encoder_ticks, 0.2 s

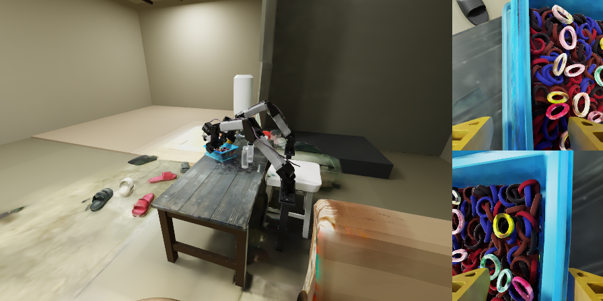R joints 26 128 105 -39 6 58, 495 -89 490, 45 11 -89, -47 -81 -34, 52. L joints -20 141 127 -47 24 0, 529 49 498, 27 -52 -81, -49 -80 35, 52. Camera 46 1212 1025, 29 -87 -39, -95 -32 0
2341,3506,3239,1600,2118,2709,52,1822,3657,3487,1516,2321,2044,52

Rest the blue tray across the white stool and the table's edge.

2334,3506,3222,1601,2119,2708,50,1822,3664,3476,1521,2310,2036,51
